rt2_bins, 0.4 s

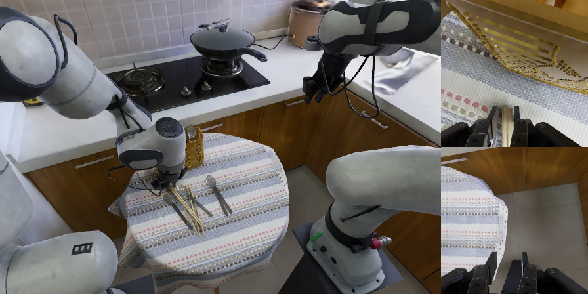R 349 -398 304, 15 8 -99, 1 -100 -8, 35. L 360 109 21, 21 9 -97, 38 -93 -1, 23. Camera -197 92 791, 65 -21 -73, -30 -95 0

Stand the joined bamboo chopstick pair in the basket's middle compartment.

0 128 128 128 128 128 128 154 128 128 126 128 128 128 188
